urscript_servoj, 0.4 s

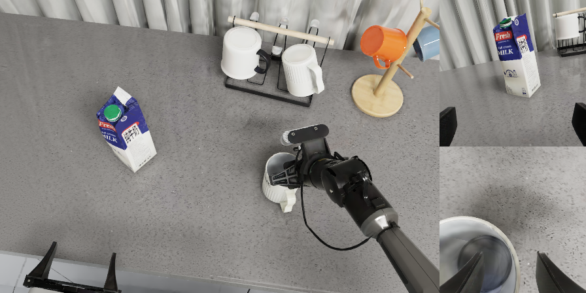R joints 26 103 -80 -2 42 7, 412 -104 84, 49 19 -85, 36 -93 0, 44. L joints -2 -1 2 -2 6 11, 180 289 119, 100 -3 -1, -3 -98 -17, 100. Camera 12 40 866, 49 3 -87, 9 -100 2
servoj([0.4617, 1.7960, -1.4044, -0.0416, 0.7402, 0.1141]) # right
rq_move(143) # right
servoj([-0.0339, -0.0203, 0.0287, -0.0311, 0.1024, 0.2000]) # left
rq_move(0) # left

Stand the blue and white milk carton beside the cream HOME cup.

servoj([0.4616, 1.7973, -1.4227, -0.0530, 0.7473, 0.1259]) # right
rq_move(141) # right
